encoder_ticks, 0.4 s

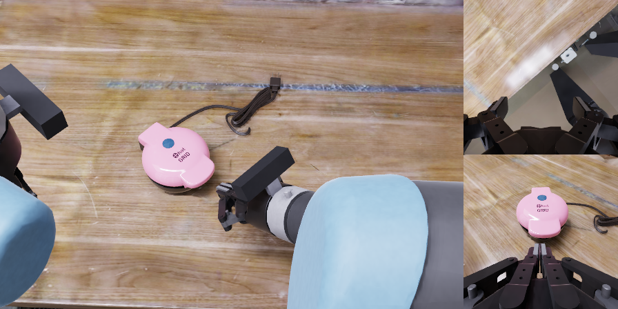R joints -183 -71 145 -204 -54 -34, 464 8 106, 54 56 -62, 71 -70 -1, 1. L joints -205 -117 117 -89 -90 18, 322 250 302, -1 0 -100, -68 -74 1, 85. Camera 22 -12 884, 55 2 -83, 3 -100 0
-32,1243,3697,-272,1430,1657,1,-281,714,3379,1036,1023,2256,85

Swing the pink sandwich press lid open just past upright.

-34,1270,3697,-299,1443,1638,0,-281,714,3379,1036,1023,2256,85
